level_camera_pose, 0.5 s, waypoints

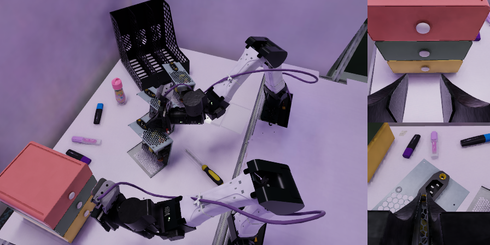R -126 775 583, -99 13 10, 12 16 98, 5. L -239 741 275, -89 18 41, 42 0 91, 38. Camera 942, 0 80 60, 100 0 0
R468694396401513510512516598005 L440685319411518541542500591038

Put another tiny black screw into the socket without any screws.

R468694396401513510512516598020
